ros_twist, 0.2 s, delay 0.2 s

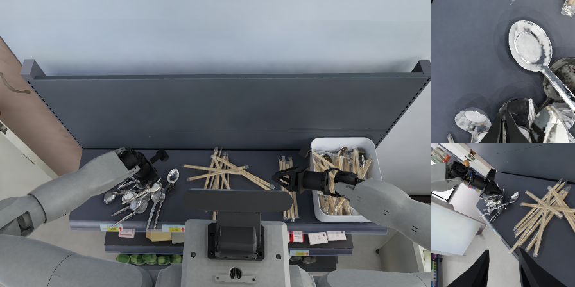R 399 -146 253, 27 89 -38, 54 -47 -70, 29. L 481 299 46, 14 -20 -97, -81 -59 0, 5. Camera -48 19 1330, 46 3 -89, 2 -100 -2

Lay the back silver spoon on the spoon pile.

right_twist: {linear: {x: 0.000, y: 0.000, z: 0.000}, angular: {x: 0.00, y: 0.00, z: 0.00}}
right_gripper: {position: 0.030}
left_twist: {linear: {x: 0.000, y: 0.000, z: 0.000}, angular: {x: 0.01, y: 0.00, z: 0.00}}
left_gripper: {position: 0.024}
